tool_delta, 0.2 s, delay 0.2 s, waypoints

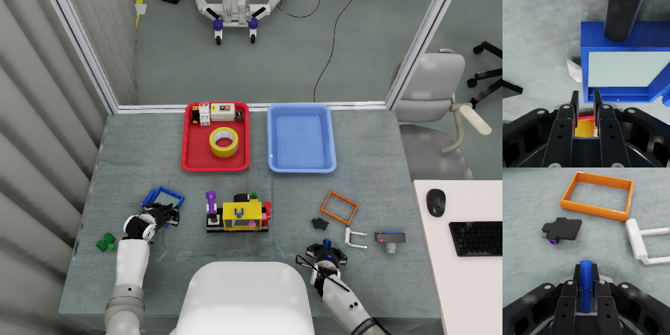R 259 1273 424, 19 67 72, 97 0 -26, 16. L -270 1246 545, 30 72 63, -90 0 43, 18. Camera 1292, 0 87 49, 100 0 0

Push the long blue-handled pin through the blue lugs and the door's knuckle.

R499500499499499500508 L500500500500499500499
